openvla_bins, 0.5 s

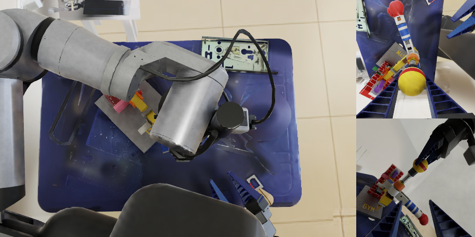R 88 126 902, -56 -82 -4, 64 -41 -65, 52. L 6 30 857, 1 18 98, 3 98 -18, 47. Camera 1166, 0 -18 -98

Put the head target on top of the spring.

140 134 134 115 129 131 128 128 128 128 128 128 127 149
